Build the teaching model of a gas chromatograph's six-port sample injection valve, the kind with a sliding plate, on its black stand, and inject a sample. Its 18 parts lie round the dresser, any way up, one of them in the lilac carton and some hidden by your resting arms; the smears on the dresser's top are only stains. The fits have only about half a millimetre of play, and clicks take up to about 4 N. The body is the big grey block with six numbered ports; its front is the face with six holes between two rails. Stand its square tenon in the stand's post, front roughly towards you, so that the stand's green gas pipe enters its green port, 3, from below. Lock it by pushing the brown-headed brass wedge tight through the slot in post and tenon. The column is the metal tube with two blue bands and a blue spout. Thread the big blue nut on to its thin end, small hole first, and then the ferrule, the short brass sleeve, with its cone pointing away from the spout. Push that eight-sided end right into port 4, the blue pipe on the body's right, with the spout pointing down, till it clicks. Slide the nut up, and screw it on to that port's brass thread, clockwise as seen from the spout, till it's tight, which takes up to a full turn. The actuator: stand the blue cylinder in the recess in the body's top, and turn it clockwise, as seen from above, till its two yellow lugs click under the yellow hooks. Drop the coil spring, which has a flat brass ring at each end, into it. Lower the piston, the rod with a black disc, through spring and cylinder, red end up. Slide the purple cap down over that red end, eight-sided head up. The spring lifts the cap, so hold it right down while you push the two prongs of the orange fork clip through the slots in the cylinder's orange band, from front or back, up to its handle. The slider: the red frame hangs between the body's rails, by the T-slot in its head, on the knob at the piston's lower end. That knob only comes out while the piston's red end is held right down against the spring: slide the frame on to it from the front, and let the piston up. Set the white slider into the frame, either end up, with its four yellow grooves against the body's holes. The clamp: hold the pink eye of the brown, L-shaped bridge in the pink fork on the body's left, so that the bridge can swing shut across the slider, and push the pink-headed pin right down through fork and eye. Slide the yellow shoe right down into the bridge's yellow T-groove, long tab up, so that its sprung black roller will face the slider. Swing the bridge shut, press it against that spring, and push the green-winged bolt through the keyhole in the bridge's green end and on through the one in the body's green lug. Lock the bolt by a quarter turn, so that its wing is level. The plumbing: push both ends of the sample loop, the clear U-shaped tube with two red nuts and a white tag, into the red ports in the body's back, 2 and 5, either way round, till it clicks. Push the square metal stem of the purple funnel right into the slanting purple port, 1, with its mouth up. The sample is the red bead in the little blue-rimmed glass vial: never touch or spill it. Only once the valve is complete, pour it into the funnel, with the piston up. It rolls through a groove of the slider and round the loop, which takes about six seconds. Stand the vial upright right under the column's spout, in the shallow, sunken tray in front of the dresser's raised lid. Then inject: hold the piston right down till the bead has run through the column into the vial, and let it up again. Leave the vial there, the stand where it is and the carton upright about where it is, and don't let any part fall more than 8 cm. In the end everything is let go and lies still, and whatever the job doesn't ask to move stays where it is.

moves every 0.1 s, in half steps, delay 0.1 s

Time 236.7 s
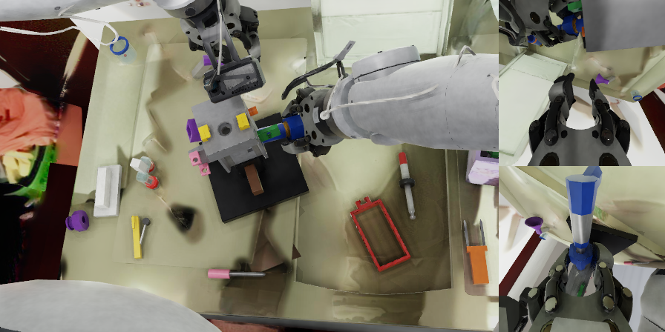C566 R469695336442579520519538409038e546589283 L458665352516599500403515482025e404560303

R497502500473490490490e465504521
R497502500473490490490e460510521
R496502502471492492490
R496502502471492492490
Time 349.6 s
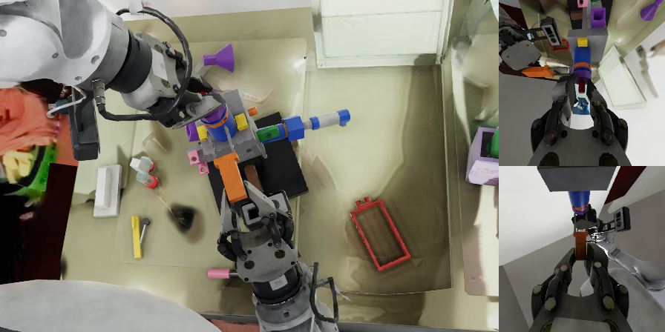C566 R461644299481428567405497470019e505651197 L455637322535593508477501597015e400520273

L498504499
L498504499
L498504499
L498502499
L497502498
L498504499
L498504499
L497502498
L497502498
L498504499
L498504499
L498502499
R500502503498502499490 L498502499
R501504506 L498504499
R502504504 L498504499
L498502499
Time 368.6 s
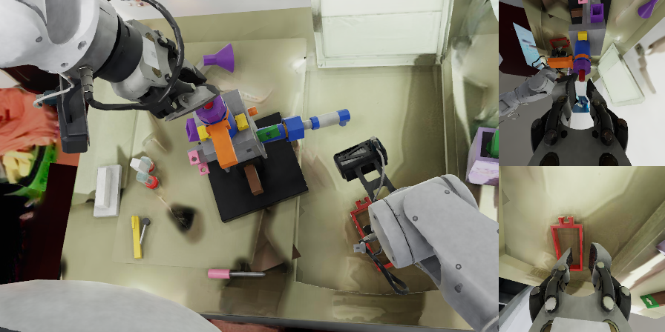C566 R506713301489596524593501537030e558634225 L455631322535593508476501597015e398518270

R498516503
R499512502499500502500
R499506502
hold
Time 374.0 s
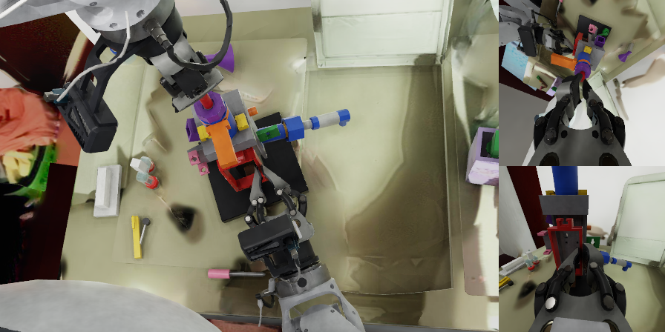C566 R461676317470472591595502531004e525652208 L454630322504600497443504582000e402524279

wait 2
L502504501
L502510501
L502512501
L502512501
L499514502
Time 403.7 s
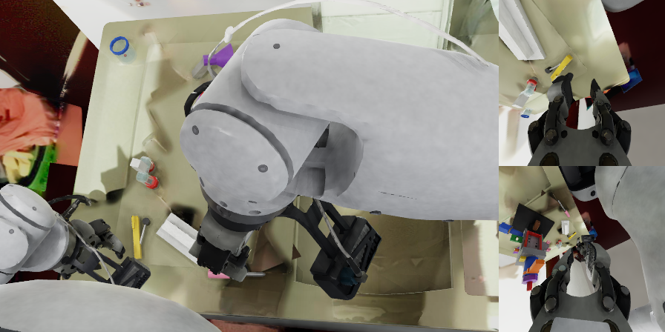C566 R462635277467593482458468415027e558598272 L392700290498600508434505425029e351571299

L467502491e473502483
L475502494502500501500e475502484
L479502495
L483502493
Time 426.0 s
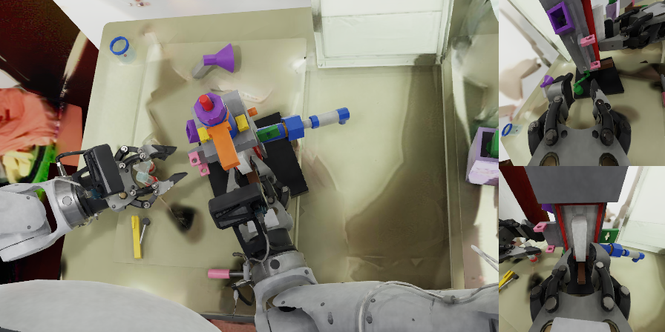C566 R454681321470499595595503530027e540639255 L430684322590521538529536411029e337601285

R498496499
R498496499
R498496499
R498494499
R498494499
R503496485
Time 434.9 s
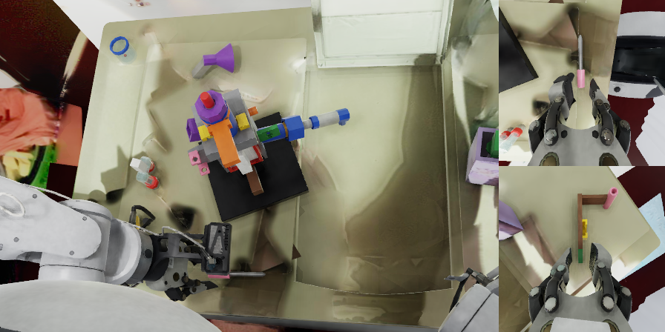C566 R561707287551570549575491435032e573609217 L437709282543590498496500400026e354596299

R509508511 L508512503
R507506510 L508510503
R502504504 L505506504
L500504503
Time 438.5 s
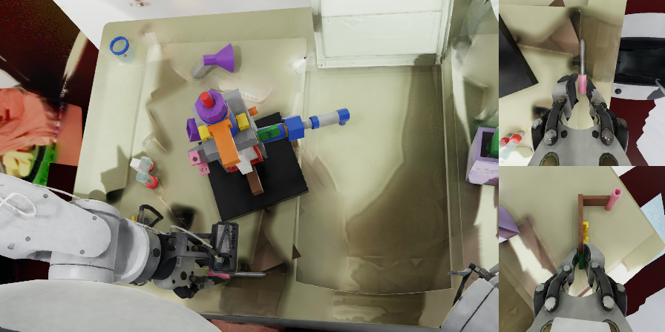C566 R562708288551570549576490435008e574609219 L438710282543590497497499400014e355597299

R462450497506484505493 L493426503483484500490
R454468496511480505493 L490452503476478500490
R444490489510478507493 L483468503473474503490
R438498487510476507493 L486466502474474501490e458494472
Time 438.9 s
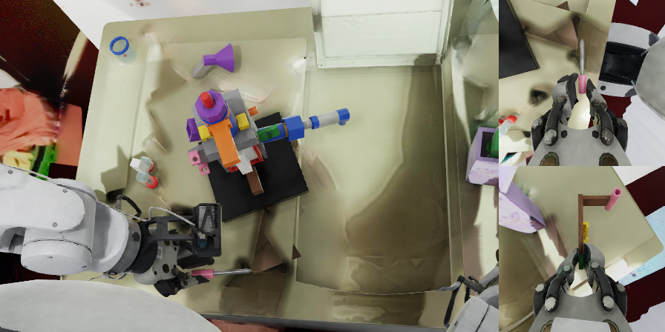C566 R554700288542568559583497444008e575603218 L435698281542590489510483402014e348591297

R435502488511476508493 L486466502473474500490e458496470
R435504488510476510493 L486466499472474502490
R434504489510476510493 L484468501472474502490
R434502489511476508493 L485466504473474500490
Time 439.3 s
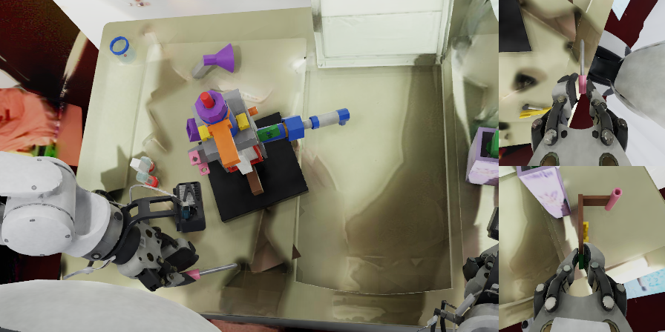C566 R541699287527564572592507460008e575603217 L432692279543587477528463411014e340589292

R432502488511476508493e497512508 L483470507474474501490
R435504488510476507493e497512510 L485470511475474504490
R436500496511474508493 L485472514475472504490
R436500496513476509493 L487472518476472502490e478500476
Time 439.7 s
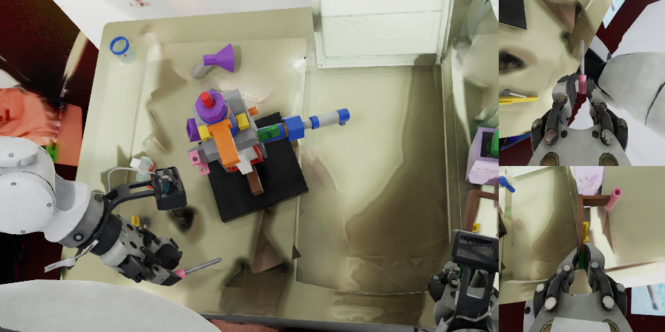C566 R527700285509559580597515479008e575606218 L428685279546583468544447428014e335587287

R437502492511476508493 L488474521475472504490
R435502490511476508493 L490476525475470504490
R435502490511476508493 L491478530476470505490
R434502492511476508493 L491480533476472505490
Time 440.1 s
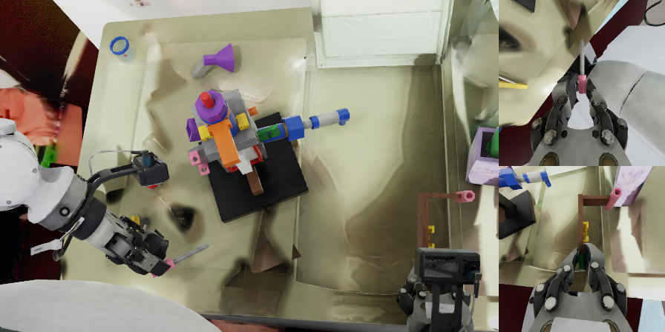C566 R513699284490551585598522498008e573609218 L426680282551577462559437450014e332587284

R434502492511476508493 L491480536476472505490
R436502493513476507493 L490480535476470505490
R436502493514476508493 L490478535476470505490
R436500493513476509493 L491478533476472505490
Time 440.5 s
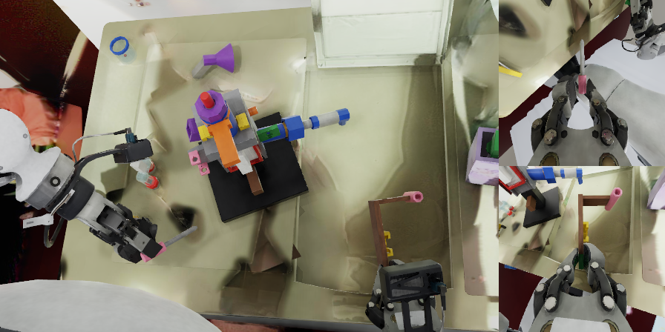C566 R500699283472542586595526518008e571614219 L424676287556572459569432476014e330586282

R436500493511476508493e488526523 L490478535476472505490
R435500495511476508493e486528527 L490478535476470505490e491506489
R432498498514474508493 L490480535476470505490e491508486
R434498496514474508493 L491480530476472505490
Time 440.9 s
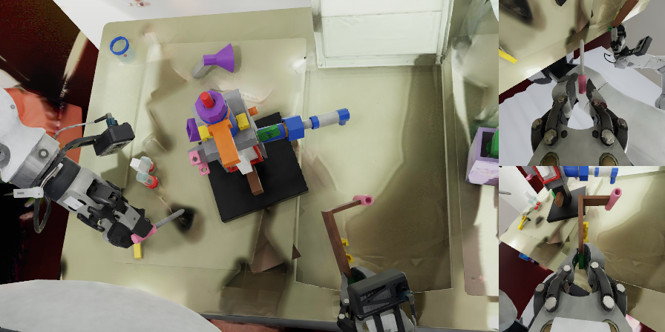C566 R486699281454532583588530537008e569620222 L422671293561567458575434503014e329586281

R433500494513476509493 L489480532475472507490
R435500495513476509493 L491478533475470507490
R433498494514476508493 L490478535476470505490
R434498496513476507493 L491478533478472504490
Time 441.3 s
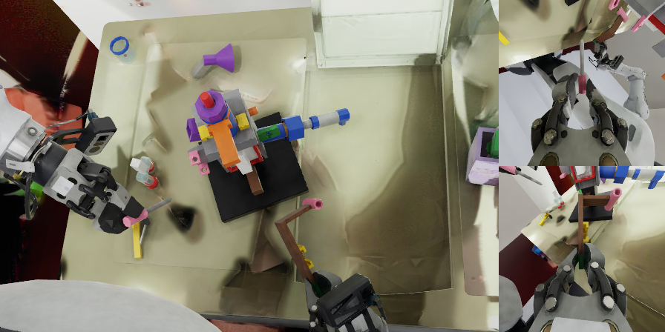C566 R473699279438521575578530555008e565626226 L420667298567562459574441532014e328586279

R432492495510476503493 L491478533476472505490
R434488499511476498493 L489478532476470505490
R437480502509478491493e492502539 L490478535476470505490
R440474504505482486493e498494540 L488478533476472505490
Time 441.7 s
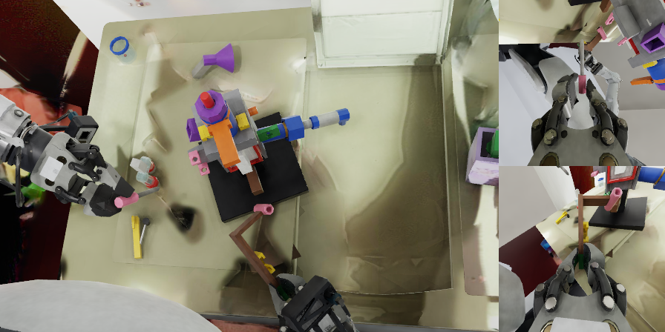C566 R459698278426517565567525570008e562629231 L419663303573557462567452556014e326586277

R455464507502488480493 L490478535476472505490
R473462510500494476493 L490480535478470506490
R487460511498500476493 L497478535478470506490
R490462510496502475493 L505476531476472505490
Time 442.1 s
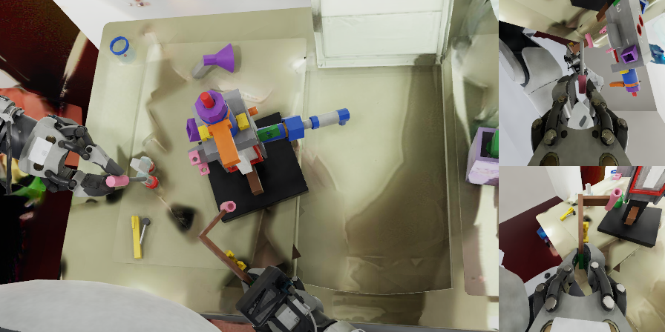C566 R452693279425530559565514575008e563627236 L417659308578554467555468577014e325585275

R490460510497500473493 L523472529478472506490
R490460510497500473493 L538472530477470508490
R489464512498502479493 L556470521481476506490
R487468511498500486493 L560474516486482505490
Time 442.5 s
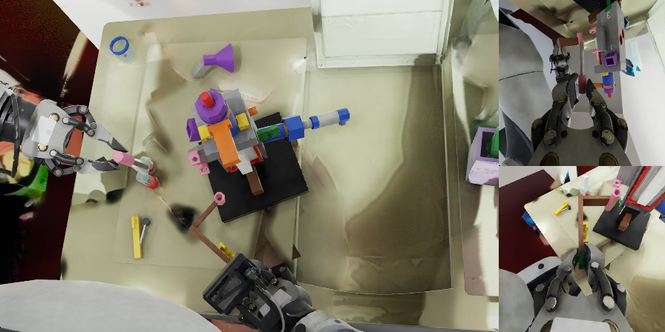C566 R451688281434547559568502574008e564624240 L422654314581553475538486591014e325585276

R489474509498500489493 L555476510488486503490
R493482510500500493493 L539484508493490503490
R491486509500500493493 L531494508496492502490
R493488510500500493493 L530500507493492503490
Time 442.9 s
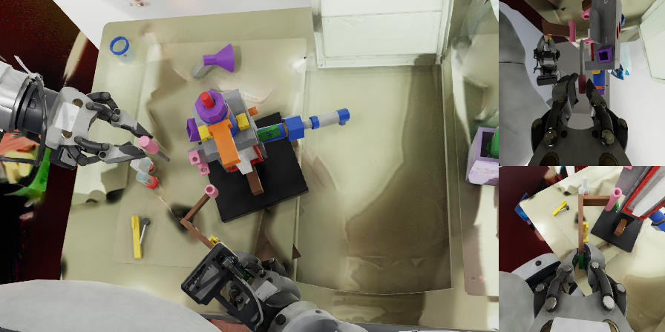C566 R450684283439553558568498573008e563624244 L432651316582553479529494596014e328584279

R490484510501500496493 L526502504493494503490
R493488510 L521502505496496502490
R494490508500500497493e495508496 L516502505499496502490e511486515
R494492508e497508493 L515500506499494502490e511484513
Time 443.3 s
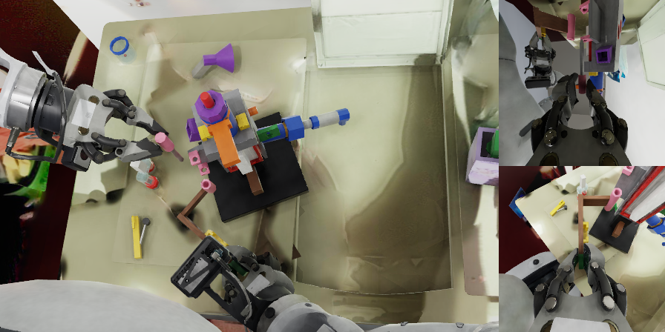C566 R449683285441556558568495573008e562624246 L437651317582553480525499597014e330584282

R495492506500500497493 L515500503
R496492505 L514500505497496500490
R495490506501500498493 L514500505
R496494505 L506502505
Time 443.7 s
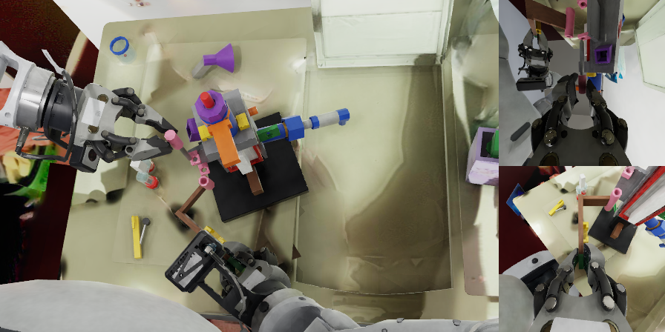C566 R448682286443558558568494573008e561625246 L440651317582553481522501598014e332582284

R496494502e497506493 L502500504
R499496502e500506490 L498500506
L498500506
L499500504
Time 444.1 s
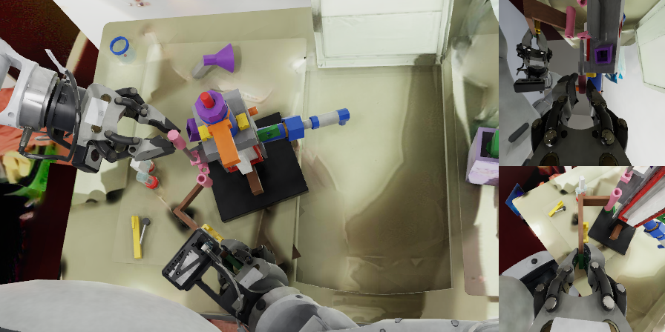C566 R448681286443558558568493573008e561626246 L441652317582553481522501598014e332582285

L499500504
L499500504
L499500504
L499500504
L499500504
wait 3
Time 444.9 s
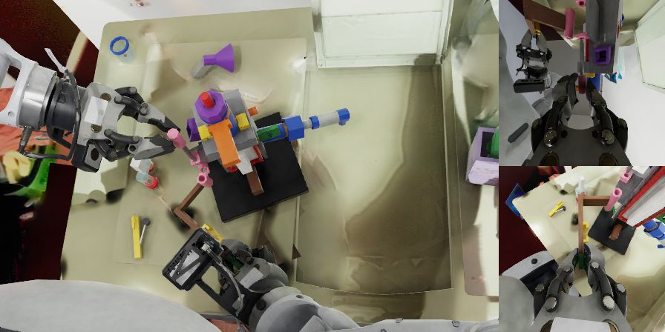C566 R448681286443558558568493573008e561626246 L440652318582553482521501598014e332582285

hold
R497498508
R495498514
R494498515
R495500516
R497504510
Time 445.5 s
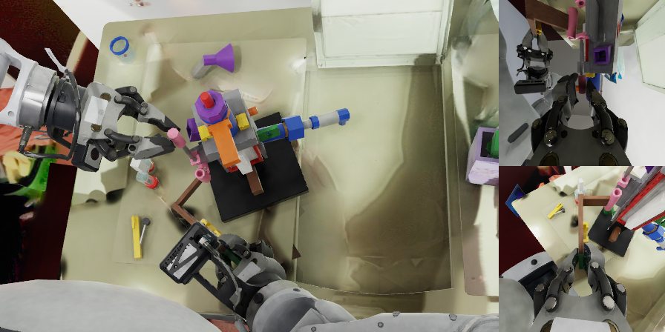C566 R447681288443558558568493573008e560626246 L440652318582553482521501598014e332582285

R498508506e497510488
R499498502492500497493e499506494
R501488498482500494493
R499478504479500495493
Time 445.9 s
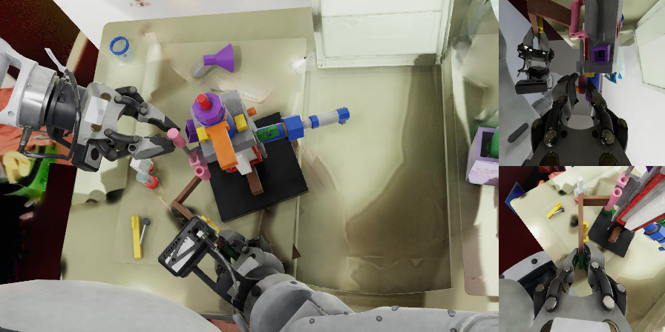C566 R447681289444561556567495574008e559627247 L440652318582553482521501598014e332582285

R498476506480500493493
R496484512489500495493
R495492516
R495498516
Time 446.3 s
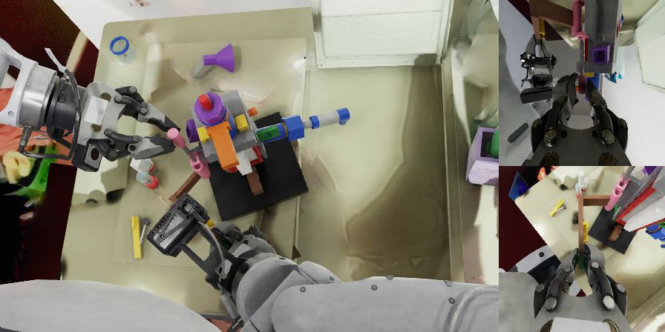C566 R447677290446569548567501574008e559625251 L440652318582553482521501598014e332582285

R497500510
R498500506
hold
hold
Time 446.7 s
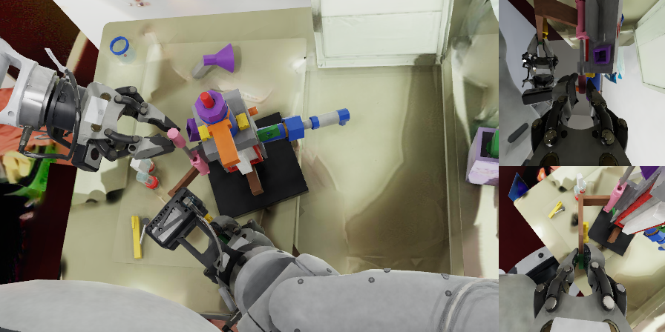C566 R446677292446569549567501574008e558626252 L440652318582553482521501598014e332582285

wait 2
L500502500
L500502500501500498490
L500508500
L500514500
L498516499
L498518499
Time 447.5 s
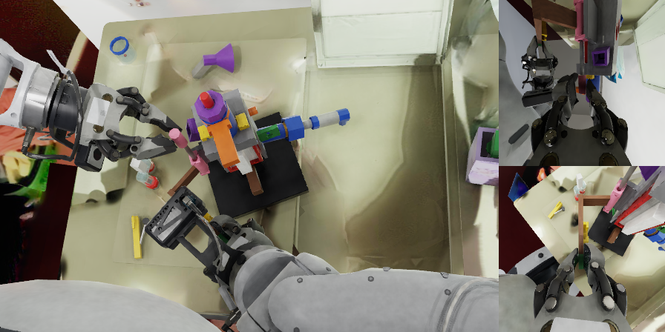C566 R446677292446569549567501574008e558626252 L441653318583553482521500598014e332583285

L498518499
L498512499
L498504499
hold
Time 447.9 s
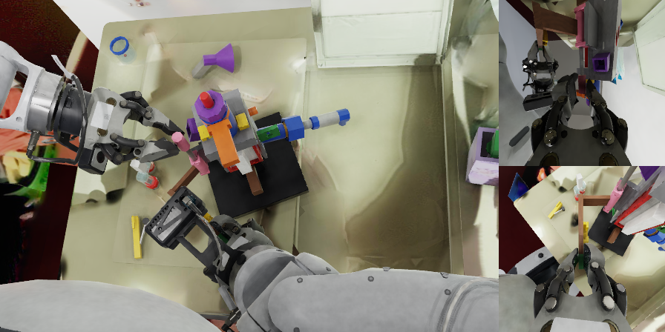C566 R446677292446569549567501574008e558626252 L441655318583553482521500598014e333584285

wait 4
L500512500
L499520502
L498524499
L500524500
L500524500
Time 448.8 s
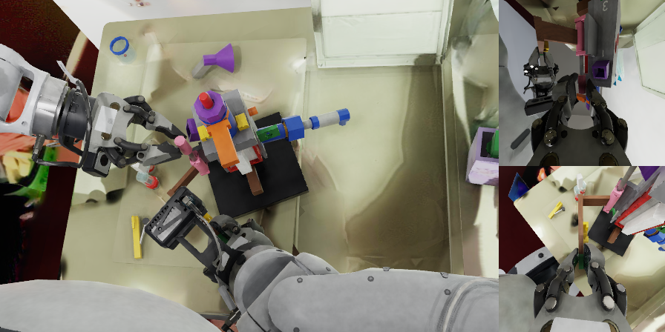C566 R446677292446569549567501574008e558626252 L440659318583553482521500598014e334585286

L500524500
L500522500
L500518500
L500518500
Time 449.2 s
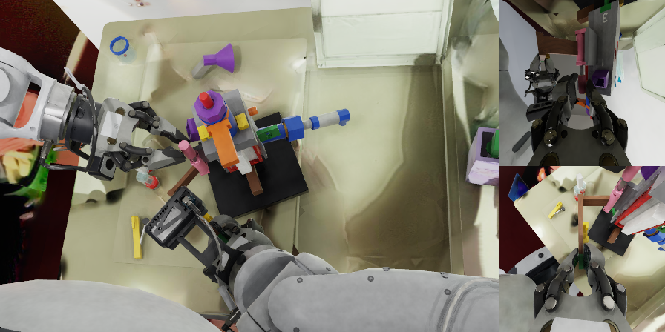C566 R446677292446569549567501574008e558626252 L440663318583552482522500598014e335587287

L499520502
L499522502
L499524502
L499518502
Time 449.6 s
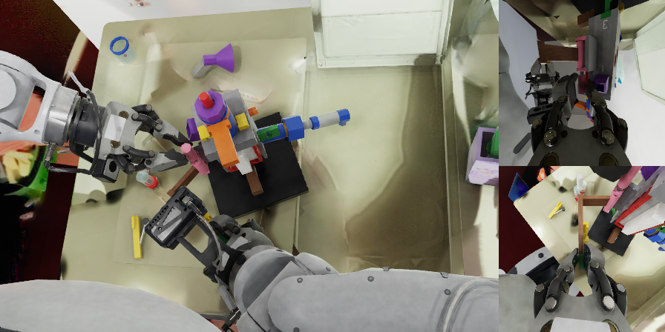C566 R446677292446569549567501574008e558626252 L440665318583552481522500598014e335588287

L499514502
L497512500
L497512500
L497512500
L497512500
L497512500
L497512500
L497512500
L497512500
L497512500
L497512500
L497512500
L497512500
R500500500500500500514 L497512500
R500500500500500500512 L497512500
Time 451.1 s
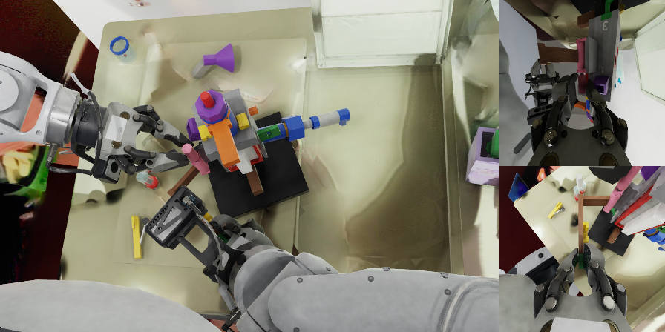C566 R446677292446569549567501574009e558626252 L440665318584551481522500598014e336589288

R500500500500500500509 L497512500
L497510500
L497510500
L497508500
L497508500
L497508500
R519476484 L497508500
R539452467 L497506500
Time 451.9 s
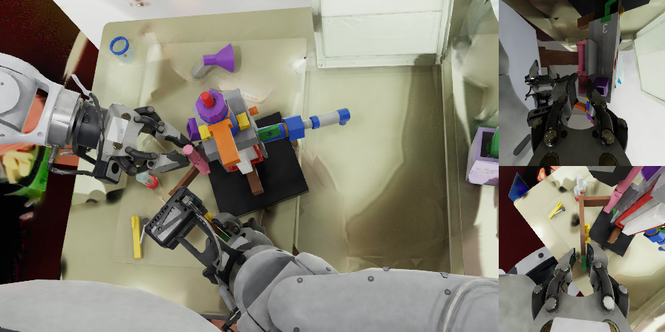C566 R447677291446569548567501574019e559625251 L440666318583552482521500598014e336589288

R528464476 L499504502
R513490492 L499504502
L499504502
L499504502
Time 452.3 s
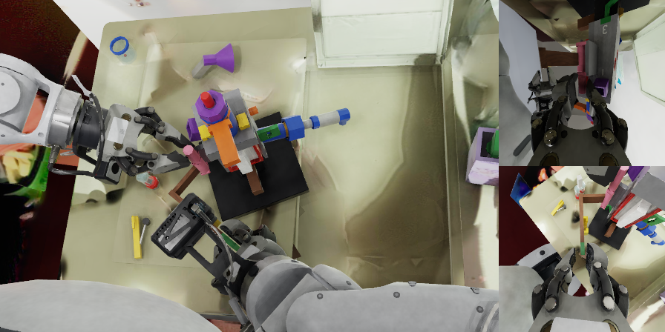C566 R451671288446569549567500574019e563621248 L440667318583552482521500598014e336589288

L499504502
L499504502
L499504502
L499504502
L499504502
L499504502
L499504502
L499504502
L499504502
L499504502
L499506502
L499506502
L499506502
L499506502
L499506502
L499506502
L499506502
L499506502
L499506502
L499506502
L497506500
L499506502
L499506502
L499506502
L499506502502500501514
L499506502502500501506
L499504502
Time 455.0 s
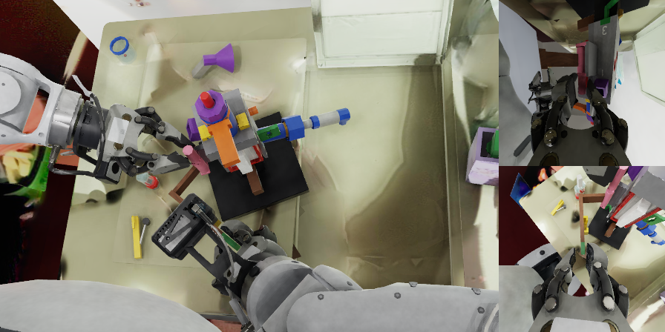C566 R451671288446569549567500574019e563621248 L440668318583553482522500598018e336589288

L502494501
L503494500
L503494500
L503494500
L504492501
L506490499
L476472505
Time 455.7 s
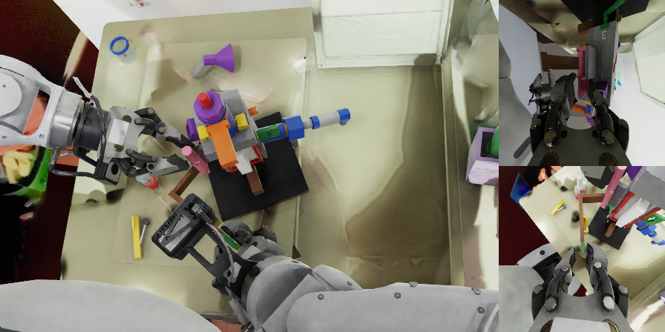C566 R451671288446569549567501574019e563621248 L440668318583554482521500598019e335589287

L446456513
L459468515
L491484506
L505494496
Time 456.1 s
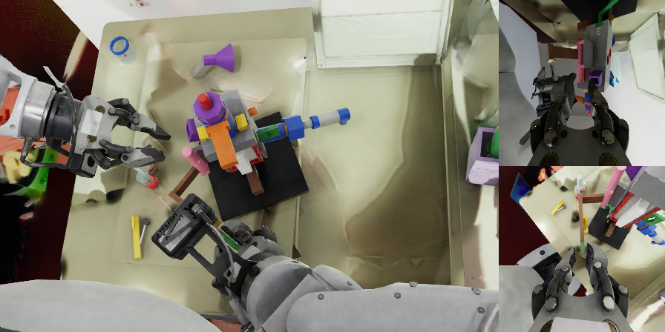C566 R451671288446569549567501574019e563621248 L432663320583554483521499598019e332586284

L502494497
L502494497
L504494498
L503496500
L503496500
L503496500
L503496500
L503496500
L501496498
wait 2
L494506491509508509514
L485512484518518520514
